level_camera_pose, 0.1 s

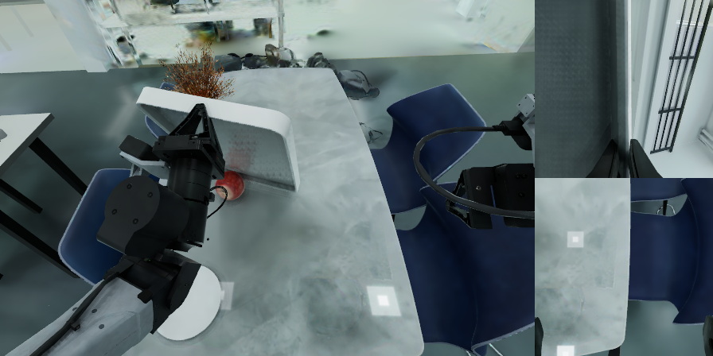R 285 297 192, 1 88 48, 100 1 -3, 98. L -114 230 324, 5 -31 95, -9 -95 -31, 8. Camera 616, -4 77 64, 100 5 0
R571574298501588548600501497098 L471557331505469595491405469008

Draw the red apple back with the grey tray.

L471559331504470595493405470000
